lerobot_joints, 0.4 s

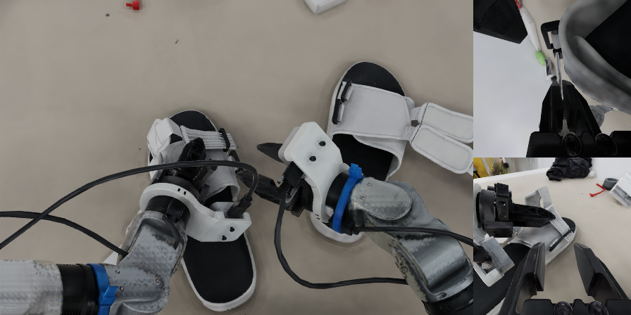R joints -38 -29 15 -9 30 44 27, 358 -17 88, 57 75 -35, 79 -61 0, 36. L joints -86 46 -108 -17 1 58 9, 393 51 73, 89 -29 -35, -18 47 -86, 2. Camera 83 28 661, 45 -4 -89, -8 -100 0
{"right_j1.pos": -38.0, "right_j2.pos": -29.4, "right_j3.pos": 15.3, "right_j4.pos": -9.4, "right_j5.pos": 29.8, "right_j6.pos": 44.4, "right_j7.pos": 27.4, "right_grip.pos": 44, "left_j1.pos": -86.4, "left_j2.pos": 45.7, "left_j3.pos": -108.1, "left_j4.pos": -17.0, "left_j5.pos": 0.6, "left_j6.pos": 58.0, "left_j7.pos": 9.4, "left_grip.pos": 2}

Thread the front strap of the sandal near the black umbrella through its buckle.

{"right_j1.pos": -37.2, "right_j2.pos": -27.1, "right_j3.pos": 12.9, "right_j4.pos": -9.9, "right_j5.pos": 32.0, "right_j6.pos": 47.5, "right_j7.pos": 24.3, "right_grip.pos": 43, "left_j1.pos": -86.6, "left_j2.pos": 45.3, "left_j3.pos": -107.7, "left_j4.pos": -15.5, "left_j5.pos": -0.2, "left_j6.pos": 57.2, "left_j7.pos": 8.9, "left_grip.pos": 0}
